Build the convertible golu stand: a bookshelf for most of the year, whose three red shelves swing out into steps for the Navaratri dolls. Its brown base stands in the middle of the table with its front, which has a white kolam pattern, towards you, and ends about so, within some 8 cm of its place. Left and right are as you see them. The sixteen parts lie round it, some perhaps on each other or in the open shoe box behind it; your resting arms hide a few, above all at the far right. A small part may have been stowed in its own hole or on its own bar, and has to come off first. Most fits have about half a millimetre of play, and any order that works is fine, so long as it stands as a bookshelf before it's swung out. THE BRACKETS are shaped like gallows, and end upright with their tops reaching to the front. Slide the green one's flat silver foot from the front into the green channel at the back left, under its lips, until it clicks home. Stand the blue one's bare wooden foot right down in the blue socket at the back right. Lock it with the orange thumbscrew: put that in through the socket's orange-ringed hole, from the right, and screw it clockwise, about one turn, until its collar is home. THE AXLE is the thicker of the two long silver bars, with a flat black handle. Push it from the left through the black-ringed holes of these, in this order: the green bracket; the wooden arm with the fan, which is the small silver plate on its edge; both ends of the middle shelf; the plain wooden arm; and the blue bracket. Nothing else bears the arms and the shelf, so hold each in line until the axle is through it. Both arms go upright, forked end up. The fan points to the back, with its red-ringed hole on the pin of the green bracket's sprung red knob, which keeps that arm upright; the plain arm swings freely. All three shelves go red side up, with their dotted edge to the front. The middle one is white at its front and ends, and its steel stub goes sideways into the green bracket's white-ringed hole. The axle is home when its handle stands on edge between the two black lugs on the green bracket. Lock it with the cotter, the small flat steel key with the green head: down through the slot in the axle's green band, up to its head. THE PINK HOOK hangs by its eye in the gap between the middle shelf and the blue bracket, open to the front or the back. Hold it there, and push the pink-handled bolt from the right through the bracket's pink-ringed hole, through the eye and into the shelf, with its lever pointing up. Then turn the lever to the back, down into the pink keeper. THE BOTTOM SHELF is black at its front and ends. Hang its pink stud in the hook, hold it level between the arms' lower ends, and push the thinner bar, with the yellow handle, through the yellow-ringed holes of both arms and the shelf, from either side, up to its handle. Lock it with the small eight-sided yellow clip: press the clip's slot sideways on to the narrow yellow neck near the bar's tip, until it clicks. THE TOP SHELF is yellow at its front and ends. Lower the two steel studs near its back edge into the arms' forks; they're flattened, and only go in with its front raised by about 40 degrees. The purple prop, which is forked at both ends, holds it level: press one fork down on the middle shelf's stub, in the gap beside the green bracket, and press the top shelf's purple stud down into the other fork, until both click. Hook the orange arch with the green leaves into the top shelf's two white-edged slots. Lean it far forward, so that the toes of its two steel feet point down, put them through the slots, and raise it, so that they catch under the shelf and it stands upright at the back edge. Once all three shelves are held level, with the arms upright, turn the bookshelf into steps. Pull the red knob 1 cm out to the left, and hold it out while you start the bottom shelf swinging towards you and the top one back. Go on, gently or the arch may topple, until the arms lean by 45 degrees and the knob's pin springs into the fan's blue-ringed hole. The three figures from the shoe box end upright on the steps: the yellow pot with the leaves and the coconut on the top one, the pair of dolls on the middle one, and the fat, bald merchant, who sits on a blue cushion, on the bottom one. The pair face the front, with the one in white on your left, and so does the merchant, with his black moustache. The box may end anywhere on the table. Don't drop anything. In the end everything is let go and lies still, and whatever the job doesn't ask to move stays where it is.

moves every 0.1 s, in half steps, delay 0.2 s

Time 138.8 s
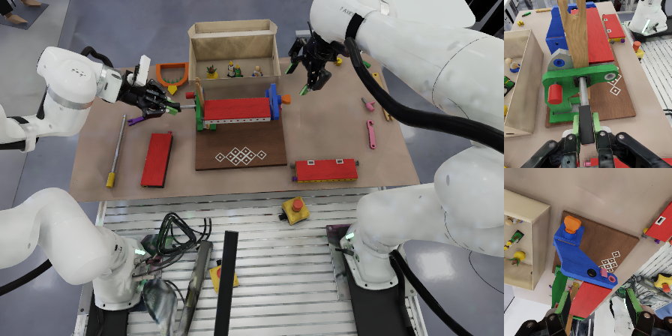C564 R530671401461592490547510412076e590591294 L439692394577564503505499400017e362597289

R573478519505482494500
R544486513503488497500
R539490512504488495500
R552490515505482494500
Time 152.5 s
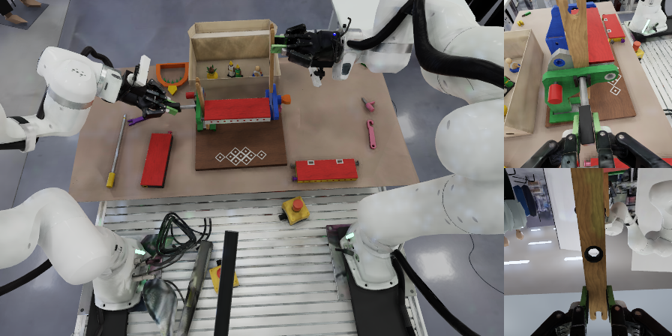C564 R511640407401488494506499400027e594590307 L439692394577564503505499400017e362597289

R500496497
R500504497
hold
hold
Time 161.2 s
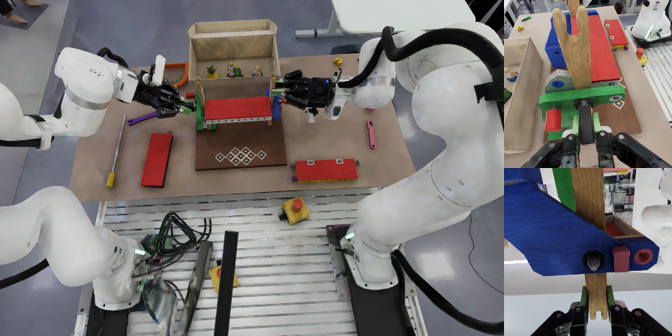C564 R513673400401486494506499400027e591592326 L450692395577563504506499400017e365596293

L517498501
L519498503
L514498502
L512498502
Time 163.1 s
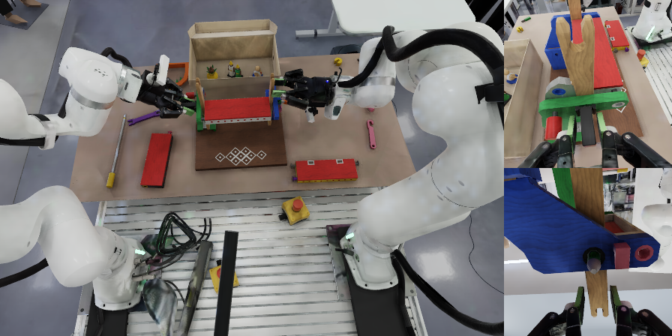C564 R513672400401485494506499400039e591592325 L452692395577563504506499400029e366596294

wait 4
R529506503 L477482499
R560510506503498500500 L453464497
R551506504 L460466495
R542510515510490498500 L461490494492490506500
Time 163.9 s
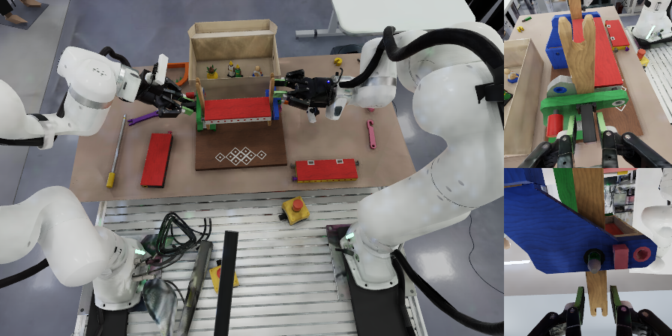C564 R516673400401487494506500400039e591592326 L450691396577563504506499400029e365596292

R538518524518482494500 L460514495486480514500
R544516526514486496500 L460506498491484511500
R544516526515484497500 L461506494491482511500
R534520525523480491500 L463520495486476514500
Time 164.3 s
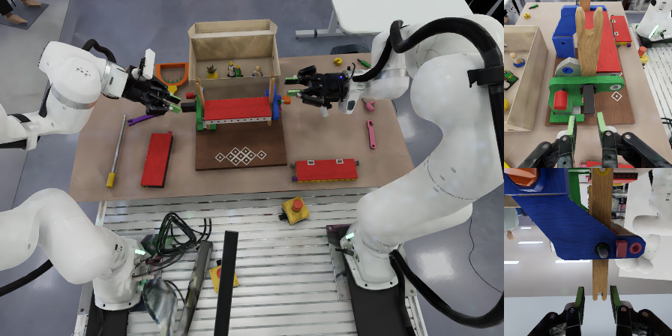C564 R526676404401490486513508401039e593594332 L441689395574567507514494401029e363597286

R548522543527474489500 L451528496483472520500
R552524544526474491500 L450522495483472517500
R550526537525474492500 L450522495483472517500
R548522540526474491500 L454522496483472517500
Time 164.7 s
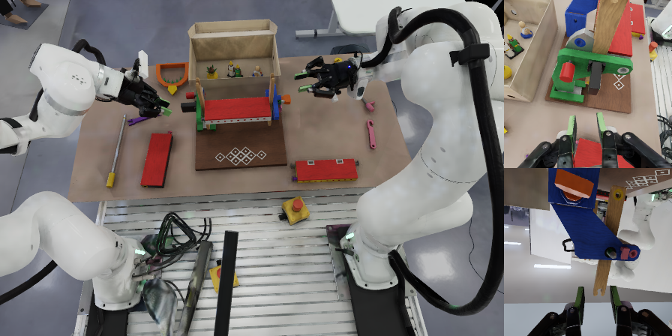C564 R534680410404499472528523407039e593599343 L432693395565575511532486406029e365597280

R550520539528474492500 L451524496483472517500
R550524539528474492500 L450524497483470520500
R550522539526474491500 L450526497483470520500
R550524539526476491500 L452524499483472520500
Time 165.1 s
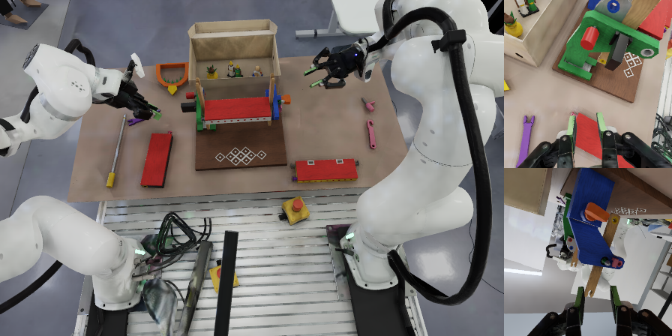C564 R544685418411513456545539420039e594605354 L421698394553584513553479418029e370596277

R550524539526476491500 L452524499483472517500
R550524539526474491500 L450524497483472517500
R550522539526474491500 L450522497483472517500
R549522541526474491500 L450522497482472519500
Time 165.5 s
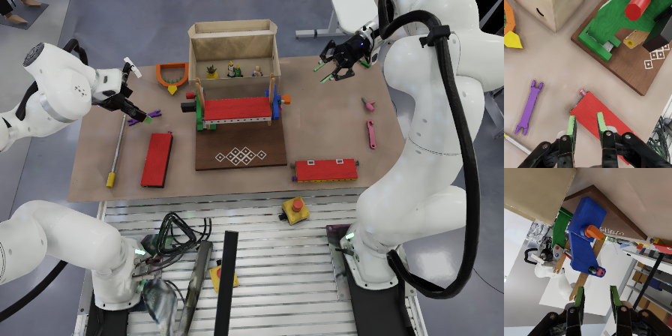C564 R553689427421530446561549438039e594612362 L411704393539591511572478434029e376595277

R552522538526476491495 L450522500482472519500
R550524539526476491495 L452522502482472519500
R550524539526476491495 L450522500482472519500
R549526541526476491500 L452522499482472519500
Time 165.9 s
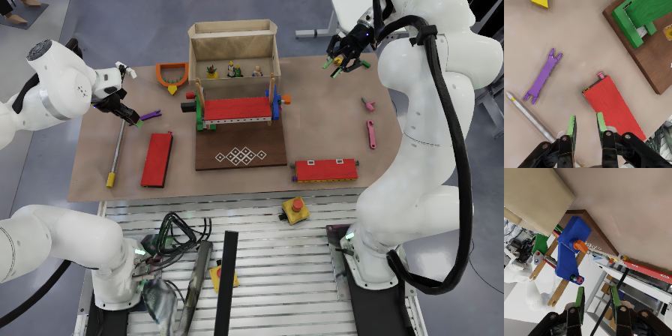C564 R563694435434547441574555461036e595618368 L401709392526597505586480454029e381594281

R549524541526476491500 L450522500485472518500
R549524541526476491500 L450522500485474518500
R550524539526476491500 L449522499483474517500
R550524539526476491500 L450520500482472519500
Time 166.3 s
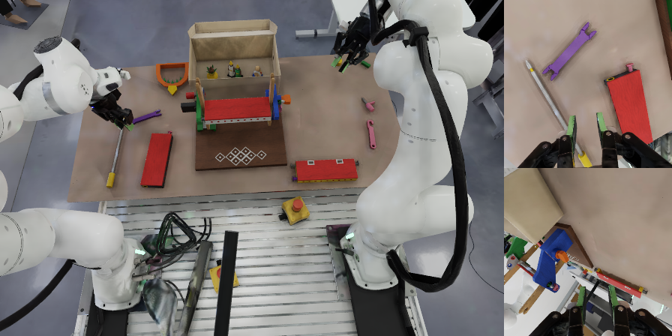C564 R573699443448563442582555486034e595623372 L391714391513599497596486475029e385593288

R550526539527476489500 L450520500482472519500
R549524541527476489500 L453520500483472520500
R548524540527476489500 L470512501491484511500
R549524538526476491500 L491502505
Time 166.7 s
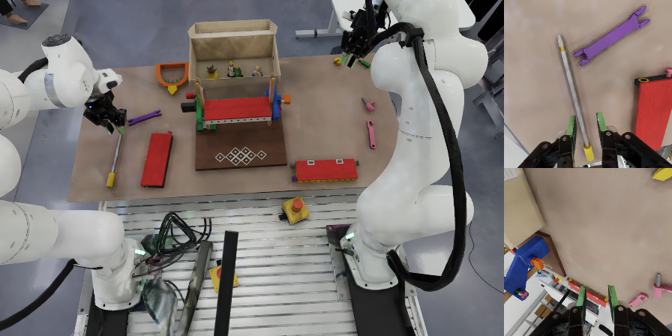C564 R583704452463577449586549512034e594625373 L381719390503599485600497497029e386593296

R549526538526476491500 L503494503
R550526537526478491500 L502496501
R549524538527478489500
R549522535527476489500
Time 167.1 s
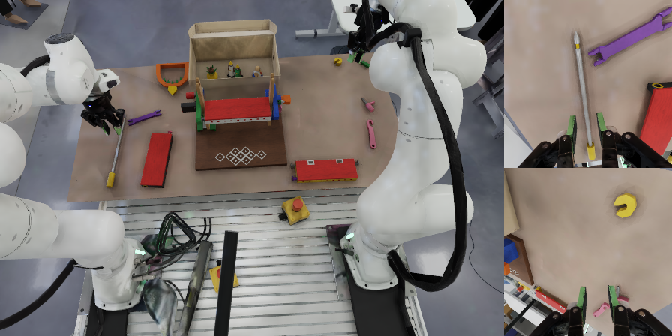C564 R593708461477589460585538536034e593624373 L378721390501598482600500501029e386593300

R547524537527476489500
R549526535526478491500
R530518517515488494500
R524514515512488495500
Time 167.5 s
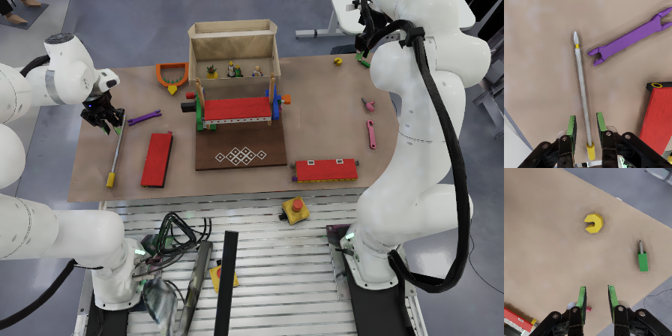C564 R603713470490597477579522557034e592621370 L379720390501598482600500501029e386593299

R526512522515484494500
R532516524518486494500
R520512507508494496500
R515506507507494498500
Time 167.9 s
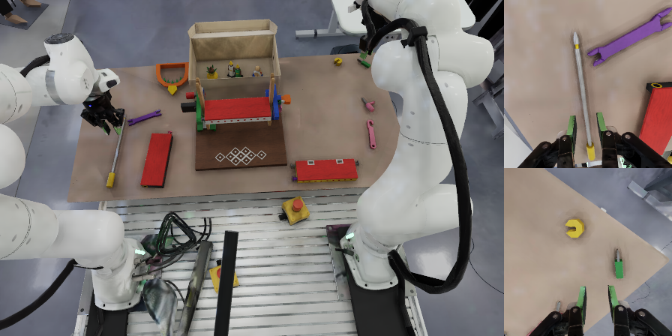C564 R608716476496599487573512567034e592619369 L379720391501598482600500501029e386593299

R512506510507492498500
R517510511508494496500
R515508504505494497500
R512506505507494498500
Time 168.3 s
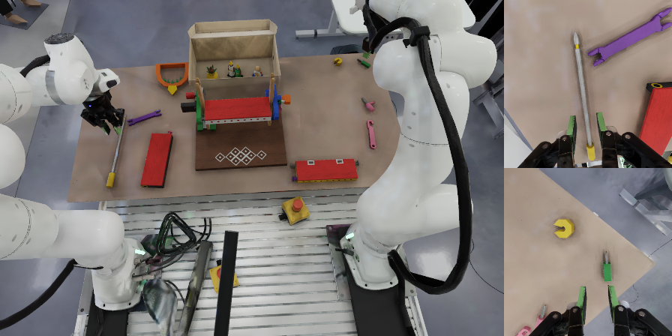C564 R611717478498600494570506571034e593618368 L379720391500598482600500501029e386593299

R512506505506496499500
R513508506507496498500
R510506506504496498500
R504504501
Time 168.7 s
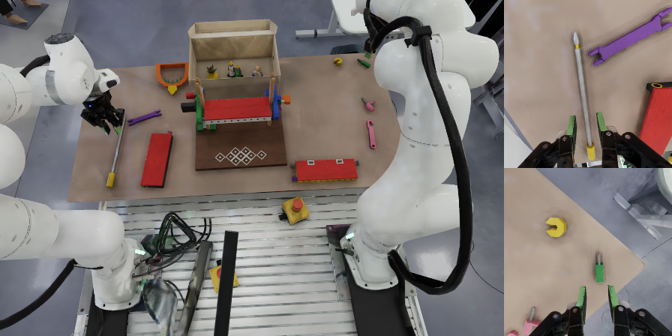C564 R614718480500600498567501574034e593618368 L379720391500598482600500501029e386593299

R503502497
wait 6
R501524498 L498522496
R503542497499504502500 L498538493
R503544500 L498542493
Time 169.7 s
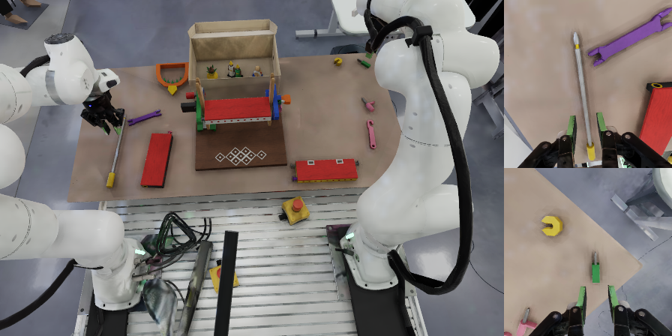C564 R615719480500600500566500575034e593618368 L378721390500598482600500501029e386593300

R500532503 L498532499
R499522502502502501500 L498524499
R500526500 L498524499
R502524501 L498522499
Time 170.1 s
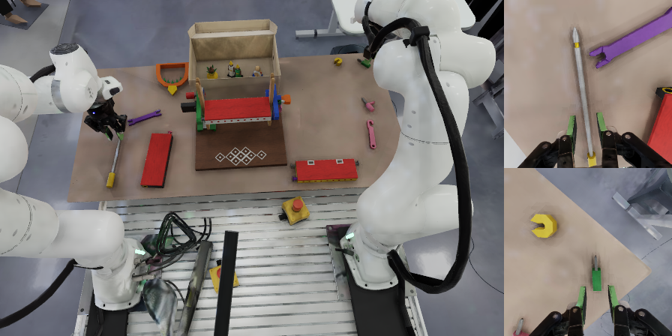C564 R615726480500600499568501574034e593620369 L378727389500598483600500501029e386593302

R497512503 L500512500
R497510503 L498512499
R500514503 L500514500
R500518503 L498516499
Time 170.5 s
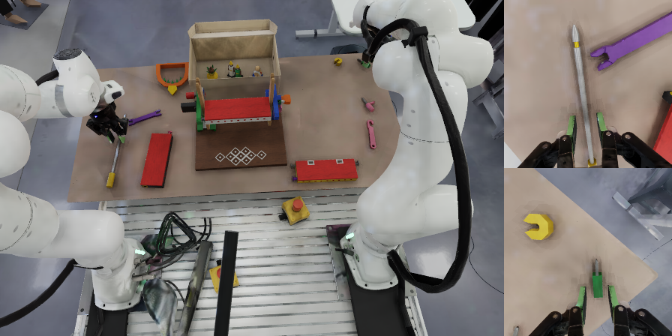C564 R615730479500600499568501573034e593621370 L378731388500598483600500501029e386593305

R500516503 L500516500
R500510503 L500510500
R500504503500502500467 L499506502500500500471
R500502503500502500467 L499502502500500500471
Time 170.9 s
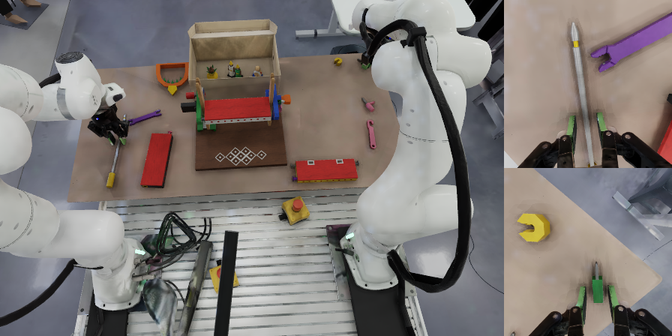C564 R615733479500600499568501573034e593622371 L378733388500598483600500501029e386594306

R500500503500500500470 L499502502500500500474
R499502502500500500479 L499502502500500500483
R499502502500500500487 L499502502499500502492
R499502502500500500487 L499502502499500502493
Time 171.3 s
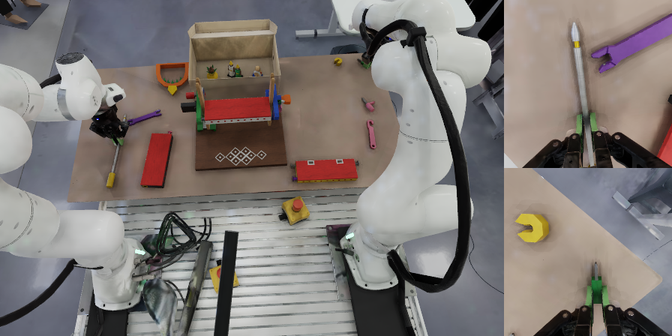C564 R615733479500600499568501573014e593622371 L378734388500598483600500501008e386594306

R499502502500500500487 L500502500500500500493
L500502500500500500493
hold
hold
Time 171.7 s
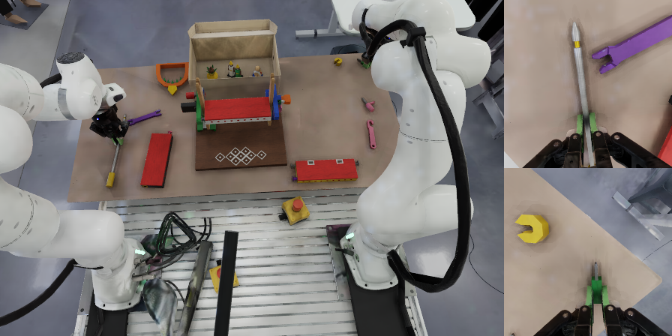C564 R615733480500600499568501573014e593622371 L378734388500598483600500501008e386594305

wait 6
R494458495496504502490 L501462498
R486416488492508504490 L501422498
R472414477486514507490 L501398498
R466450466482518506490 L500408497
R470492470483516504490 L498440499
R463482472481518505490 L500468500
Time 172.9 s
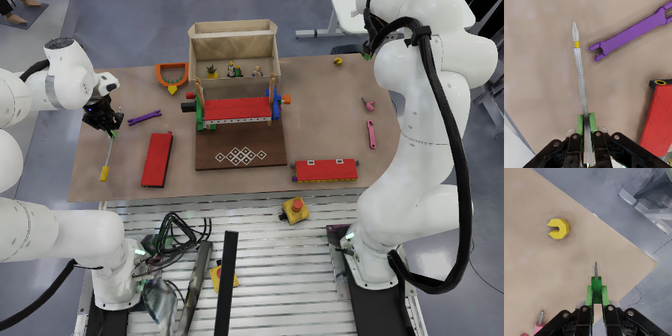C564 R611720476496600492574508567014e593619368 L378720388500599483600500501008e386593297

R457466461477524509490 L500486497
R451464456473524511490
R451472459474524509490
R454472459474526509490 L499496502
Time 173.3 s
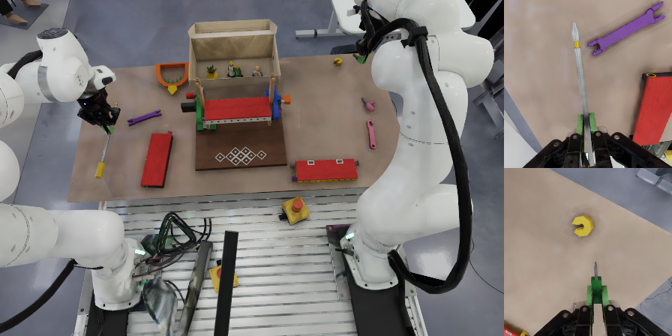C564 R602717469489597478582522552014e592620369 L378714388500598482600500501008e386593293

R452470460474526509490 L499496502
R452468457474524509490
R451470459474524509490
R451470459474526509490
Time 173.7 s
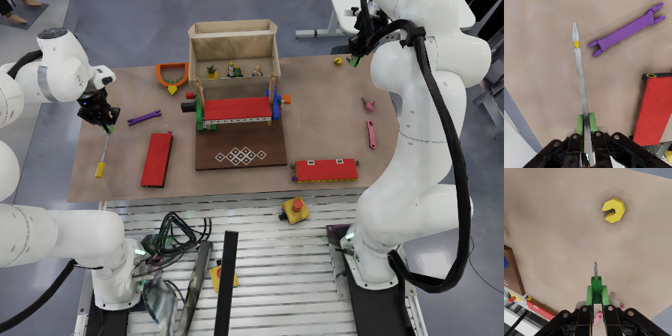C564 R592712460476590462588536531014e592621370 L378714388500598483600500501008e386593293

R454468459474526509490
R454468459474526509490
R449466458474526509490
R451466456475526511490
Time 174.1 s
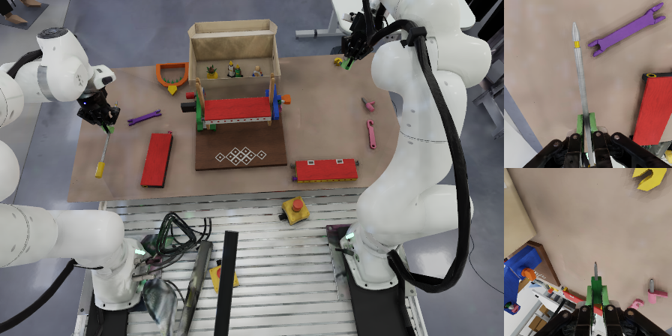C564 R581706451463579451589545506014e593621370 L378714388500598483600500501008e386593293

R452468455475524511490
R452468455474526509490
R449468455474526509490
R449468455475526511490
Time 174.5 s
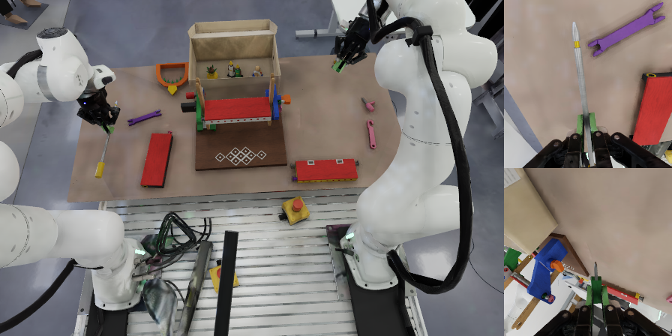C564 R571701443448566446584550480014e594618368 L378714388500598483600500501008e386593293

R450468453475526511490
R451470456474526509490
R451468456474526509490
R449468455474526509490
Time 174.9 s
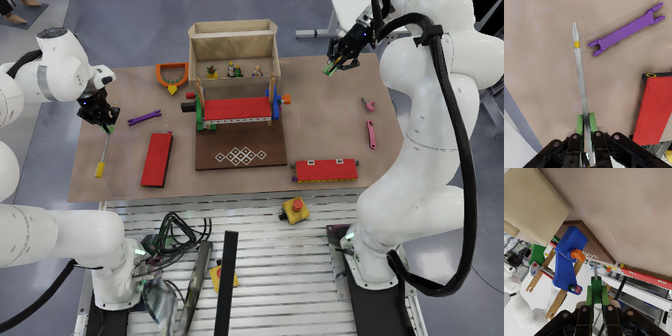C564 R560695434433551446575550455014e594613363 L378714388500598483600500501008e386593293

R450470453474526509490
R449472455475526511490
R448470456477526509490
R449470455475526508490
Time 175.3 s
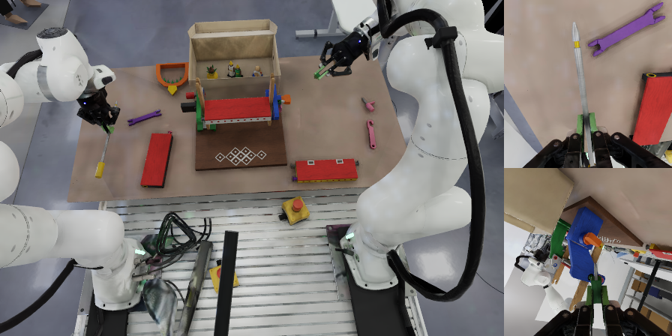C564 R550689426421535451561543433014e594607356 L378714388500598483600500501008e386593293

R448468454475526508490
R448472454474526509490
R449474455474526509490
R449472455475526508490
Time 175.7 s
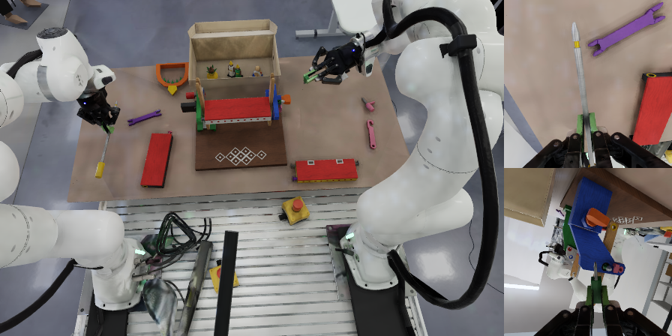C564 R540683417410521461544532416014e593601347 L378714388500598483600500501008e386593293

R449470455475526508490
R452472457478524508490
R460478464481520507490
R469484472483516504490
